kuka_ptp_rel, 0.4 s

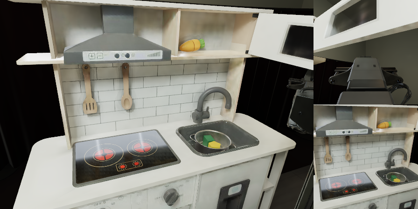R joints -56 1 28 0 -71 1, 224 -322 228, 43 -62 66, -82 -58 -1, 0. Camera -107 292 351, 85 -38 -38, -40 -92 3

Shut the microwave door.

PTP_REL {A1 1.69, A2 -7.42, A3 4.11, A4 -0.02, A5 2.43, A6 0.20}
